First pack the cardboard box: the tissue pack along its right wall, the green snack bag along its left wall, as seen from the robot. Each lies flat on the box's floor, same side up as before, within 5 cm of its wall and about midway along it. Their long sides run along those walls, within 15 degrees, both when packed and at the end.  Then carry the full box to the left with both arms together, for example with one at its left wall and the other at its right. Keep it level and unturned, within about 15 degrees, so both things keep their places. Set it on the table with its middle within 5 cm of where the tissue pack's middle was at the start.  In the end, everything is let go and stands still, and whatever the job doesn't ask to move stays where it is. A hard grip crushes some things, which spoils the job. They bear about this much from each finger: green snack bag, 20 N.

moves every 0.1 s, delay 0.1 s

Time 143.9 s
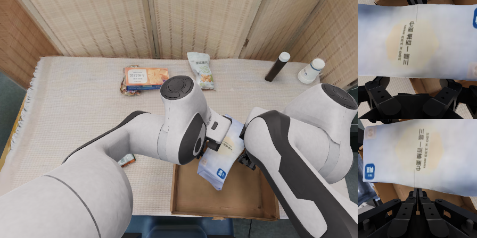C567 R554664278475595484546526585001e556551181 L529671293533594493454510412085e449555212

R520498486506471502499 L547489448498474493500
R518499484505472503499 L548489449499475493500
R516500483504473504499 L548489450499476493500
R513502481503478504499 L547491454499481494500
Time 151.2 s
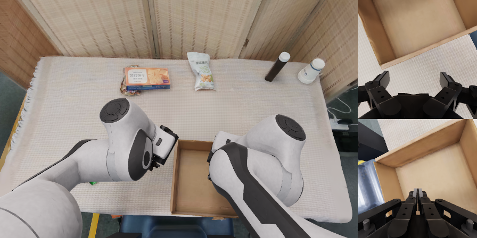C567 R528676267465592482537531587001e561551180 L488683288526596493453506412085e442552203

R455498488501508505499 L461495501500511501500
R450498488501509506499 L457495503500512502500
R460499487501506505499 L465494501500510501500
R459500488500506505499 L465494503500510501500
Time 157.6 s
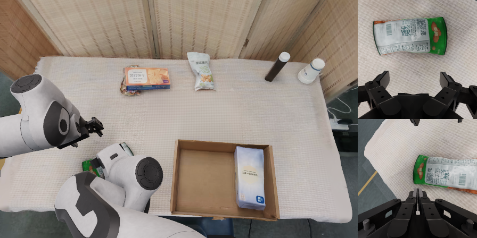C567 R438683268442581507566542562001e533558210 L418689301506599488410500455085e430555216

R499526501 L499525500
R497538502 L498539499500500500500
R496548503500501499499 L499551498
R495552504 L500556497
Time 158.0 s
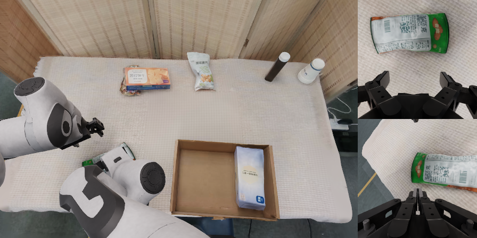C567 R439689267441580508566542562001e530561213 L417694302506599489411500455085e430556219

R495542505 L500546497
R495537506 L502540497
R496529507 L502532498
R496522507 L503525500
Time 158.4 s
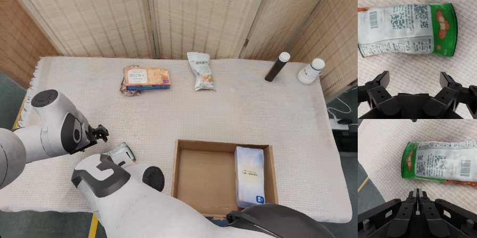C567 R438703267442581507567542561001e523567222 L417708301505599488410499455085e428561229

R496518506 L503522499
R495515505 L504519499
R495511504 L504516500
R495509504 L504514500
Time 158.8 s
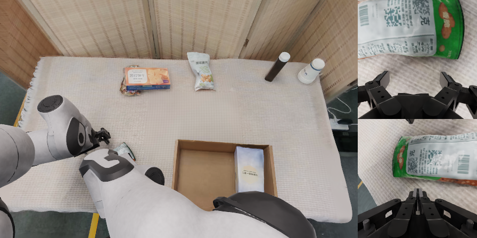C567 R439710267443582508568542561001e520571225 L417714300505599488410499455085e428563234

R495507504 L504512500
R496506504 L504511501
R496505504 L504510501
R496506504 L504510502
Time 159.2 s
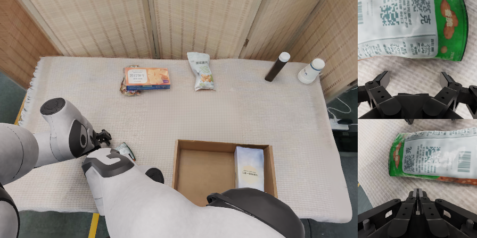C567 R438713268443582508568541561001e518573227 L417717300505599488410499455085e427565236

R496504504 L504509502
R500500500500500500499 L500500500500500500500
L500500500
hold
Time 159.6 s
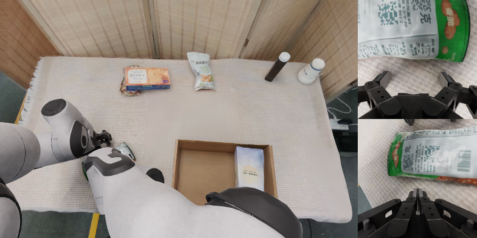C567 R438714268443582508568541561001e518573227 L417718299505599488410499456085e427565237

hold
R499501501 L501500499
R498502502 L502500498
R497505503 L504500494500500499500
R495508505500500501499 L507500490
R495509505 L510500485499500498500
R494511505 L513500479
R494512506 L515500474
R494512506 L517500470
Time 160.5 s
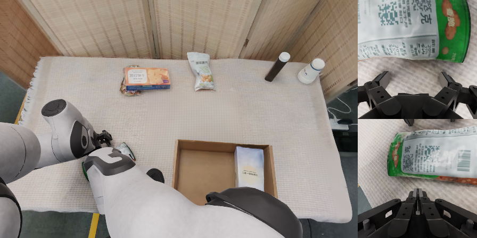C567 R438714268443582509568541560001e518573227 L417719299505599488411499455085e427565236

R493511509e488509501 L517500467498501498500
R492510512500500502499e488509500 L518500466496501497500
R490508516501500503499 L517502465495501497500
R490508516500501503499e489510502 L515502470495500497500e499494490
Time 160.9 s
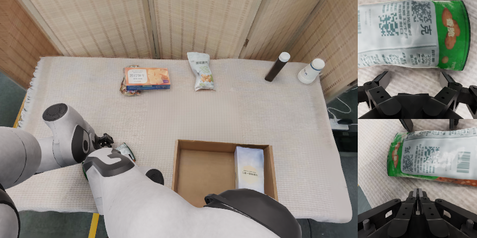C567 R438714268443582509568541561001e517573226 L419719296505599488410499456085e428564235

R500500500500500500499 L500500500500500500500
L500500500
R501499498
R501498498
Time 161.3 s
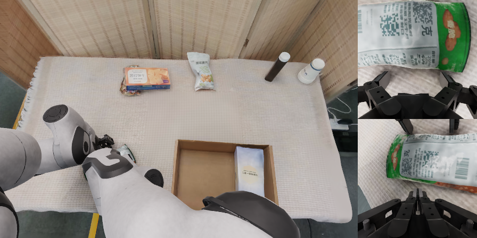C567 R438714268443582509568540562001e517573225 L419719295505599488410499456085e428564235

R502497498
R502496498
R503495498 L500499500
R503495498
R503495498 L500498499
R503495498
R503495498 L500498499499500500500
R502495498 L500498499498500499500
R502496499498500502499 L500497500495500498500
R501497499497500503499 L500496500493500496500
R500498500497500504499 L500496499491500495500
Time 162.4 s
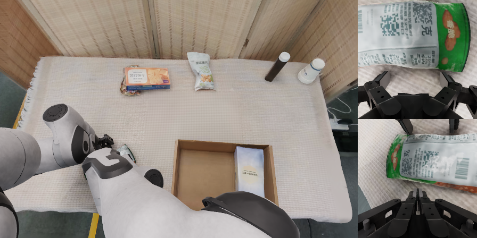C567 R438714268443582509568540561001e517573225 L419718295506599486410499456085e428564235

R500499500496499505499 L501496499491500494500
R499500501496499505499 L503499497492500495500
R499501501497499504499 L505501495494500496500
R499501501497499503499 L506502495496500496500
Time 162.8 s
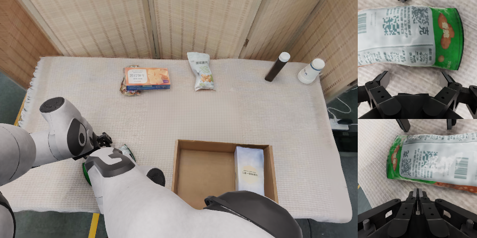C567 R438714268442581508567542561001e517573226 L419716294509597480410499456085e427564235

R499502501498499503499 L507503493497500497500
R498502502498499503499 L508502491498500497500
R498503502498499503499 L508502490498500497500
R498503502498499503499 L508501489498500497500
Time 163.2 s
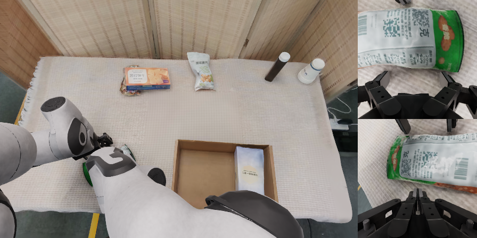C567 R438714268441580508567543560001e517573226 L419717294509597478410498456085e427564235

R498503502498499502499 L507501488498500497500
R498503502498499502499 L506501489498500497500
R498503502498499502499 L506501490498500497500
R498503502498499502499 L505500491
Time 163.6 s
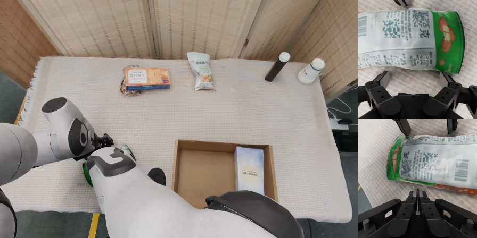C567 R438713268441580508567543560001e517573226 L420717293509597478410499456085e427564235

R498503502498499502499 L505500491
R498503502498499502499 L505500491
R498503502498499502499 L505500491
R498503502498499502499 L505500491
R498503502498499502499 L504500492
R498503502498499502499 L503500494
R498503502498499502499 L502499495
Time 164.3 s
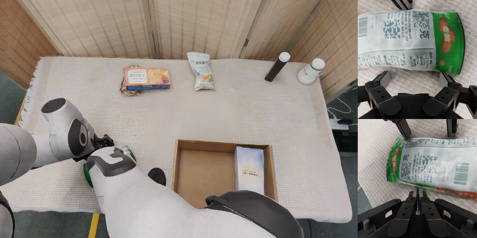C567 R438713268441580508567543560001e517573226 L421717292511597477410500456085e426564235

R498503502498499502499 L502499495
R498503502498499502499 L502499495
R498503502498499502499 L502499496
R498503503498499503499 L502500494
R497502504498499503499 L503500493
R496500507499500503499 L504500489498500500500
R495499510499500504499 L506501486497500499500
R494497513500500504499 L507501483496500499500
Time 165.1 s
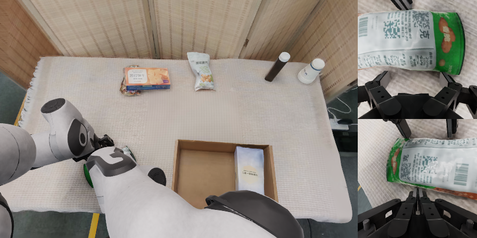C567 R438713268441580508567543560001e517573226 L421717292512596476410500456085e426564235

R493495516500501504499 L508502480495500499500
R493494517500501504499 L508501479495500499500
R493492518501501504499 L509501478494500499500
R493486518501501504499 L509497478494500499500
R493481518501501504499 L509493478494500499500
R494470518501501504499 L509484478494500499500
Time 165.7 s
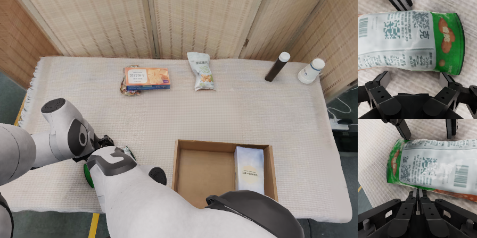C567 R438713268440580508567544560001e518573226 L421717291512596476410500456085e426564235

R494458518501501504499 L509475479495500499500
R495442518501501503499 L508460481495500499500
R497427516502502503499 L507448483497500500500
R501418512502502503499 L506439486
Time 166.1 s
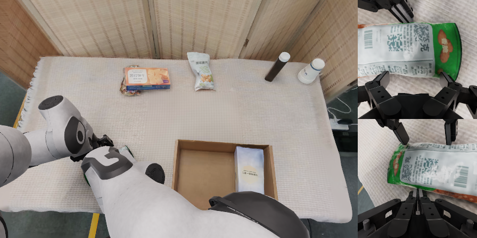C567 R436709270440580507567545560001e519571224 L422712289513595472410500457085e427562231

R506417505502501502499 L503435490
R512433495 L500443495
R515450490 L499454497502498502500
R516471487 L498471497501498502500
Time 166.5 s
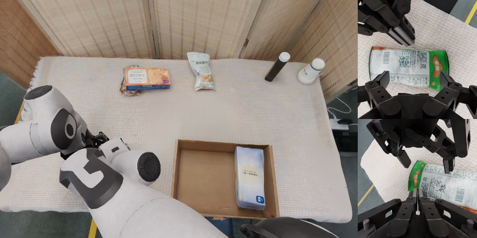C567 R433688276438578511567545560001e527564218 L424696287514594470409501458085e429556219

R515485488 L498485497501498503500
R513493490 L497494498500497503500
R510495491 L497497498500497503500
R509493492 L497496499500497503500
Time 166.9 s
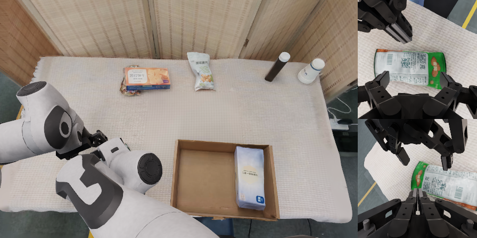C567 R435684275438578511567544560001e530561214 L424691286515594470409501458085e430555215

R508492493 L497496500501497503500
R508492493 L497495501501497503500
R508492493 L497495501501497503500
R508492493 L496495502501497503500
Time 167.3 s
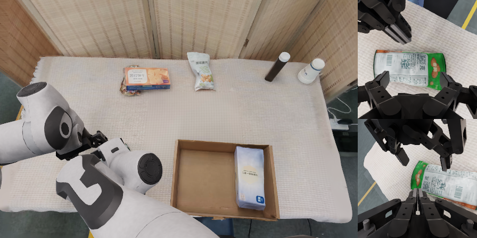C567 R435684274438578511567544560001e530561214 L424692286515594470409501458085e430555215

R508492493 L496495502501497503500
R508492493 L497495502501497503500
R508492493 L497495502501497503500
R506492494 L496495502501497503500
R504494496 L496495502501497503500
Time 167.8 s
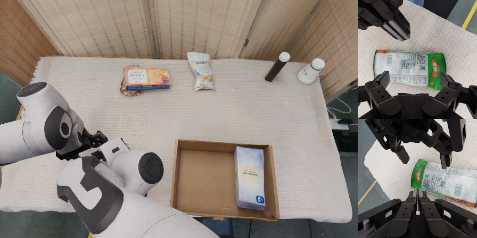C567 R436684273439578510567545560001e531560213 L424692286515594470409501458085e430555215

R502496498 L496495502501497503500
R501498499 L496495502501497503500
L496495502501497503500
L497495502501498503500
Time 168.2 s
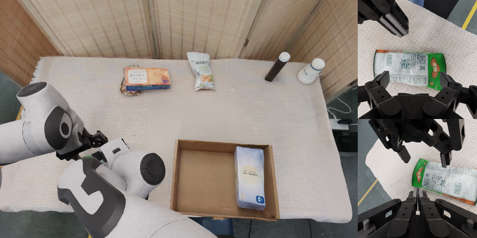C567 R437683273439578510567545560001e532559212 L424692286515594470409501458085e430555215

L497495501
L497496501
L497498500
L497499499
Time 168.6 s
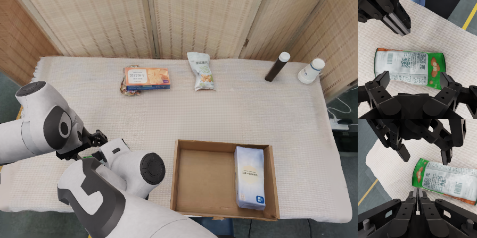C567 R437683273439578509566545560001e532559212 L424691286514595471410500456085e430554214

L497499499
L497499499
L497499499
L497499499
R500505499499501500499 L496502503502501502500
R499509498498501501499 L494506508504502503500
R498518494496503502499 L491514518508505505500
R497527493494504503499 L489523526511507506500
R495537492493504504499 L489532532513509506500
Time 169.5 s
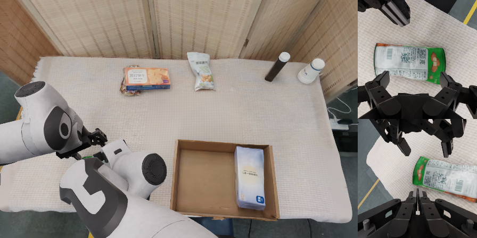C567 R437683271438578508567547557001e532559212 L422691289512596476410500457085e430555214

R493545493493504504499 L490539536514510506500
R493539498495503502499 L494534527509509504500
R491542503497503502499 L496538521507509503500
R488542507498503502499 L496540517505508503500
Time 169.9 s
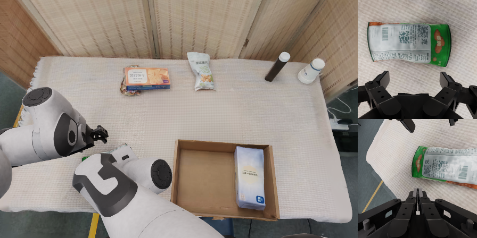C567 R439692267436577504567553552001e529561215 L420698298505599489408500461085e430556219

R486534508499502502499 L497533513504507502500
R487536510 L499534507502506501500
R487535511 L500533503501505501500
R487532510 L500530502500505501500
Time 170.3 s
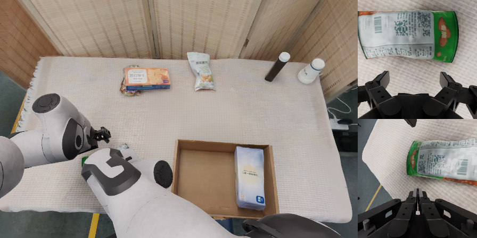C567 R438699267435576503567555550001e526565220 L419706300503600493407500464085e429559225

R488531510 L500528501500505501500
R488529509 L500526501500504500500
R489526508 L500524502500504500500
R489522507 L500519502500504500500
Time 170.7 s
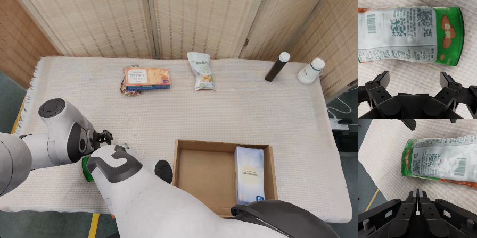C567 R438704268434575503567556549001e524568223 L419711300503600493407500464085e428561229

R489521506 L500518502500504500500
R489521506 L499518503500504500500
R490520505 L499516503500504500500
R490521505 L499517503500504500500
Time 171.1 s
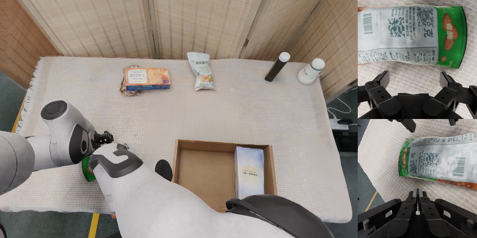C567 R437706269434575503567556549001e523569225 L419713299503600493407500464085e428562231

R490521505 L499517504500504500500
R490520505 L499516504500504500500
R491519505 L499516504500504500500
R491517505 L499514504500504500500
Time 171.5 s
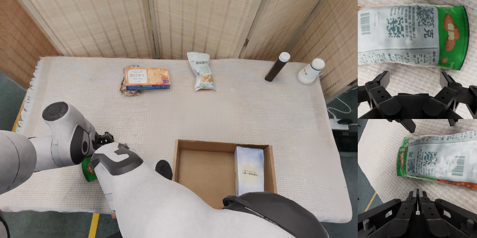C567 R437708269434575503567556549001e522570225 L420715299503600493407500464085e427563232

R491516505 L499513505500504501500
R491515504 L499512505500504501500
R490515504 L499511505500504501500
R491515504 L499511505500504500500
R491515504 L498511505500503500500
R491515505 L498511505500503500500
R491515505 L498511505500503500500
R491515505 L498511505500503500500
R491515504 L498511505500503500500
R491515504 L498511505500503500500
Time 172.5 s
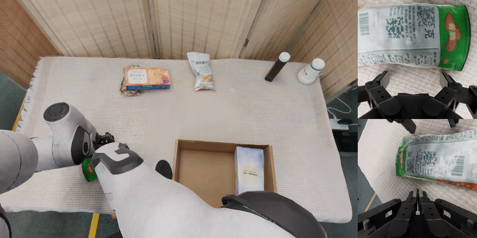C567 R437709269434575503567556549001e521571226 L420716299503600493406500465085e427563233

R492515504 L498509505
R494513503 L499506504
R494511504 L499503503
R495510503 L500500503
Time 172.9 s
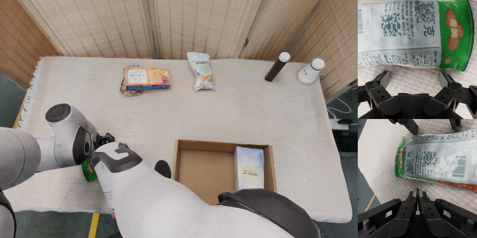C567 R436710269434575503566556549001e520572226 L419718299503600493406500467085e427564235

R495510503 L499499503
R495510503 L499499503
R495510503 L499499503
R495510503 L499499503
R495510503 L499499503
R495510503 L499499503
R496510502 L500499503
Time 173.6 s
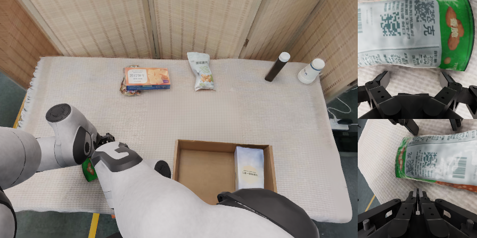C567 R436710269434575504566556549001e520572227 L419718300503600493406500467085e427565235

R498508502
R499505502
R500501502
R501499502 L501501498
